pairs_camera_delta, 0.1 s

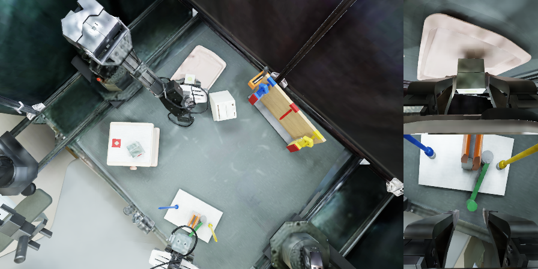R -63 377 756, 18 -9 98, 93 33 -14, 34. L -45 -210 883, 8 -57 82, -99 -11 2, 37. Camera 885, 0 -14 -99

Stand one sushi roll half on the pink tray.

R: rotation rx=+0.0 ry=+0.0 rz=+0.1 grip=+1 | L: position x=+0 y=+1 z=+5 rotation rx=+0.5 ry=+0.0 rz=-0.5 grip=-6
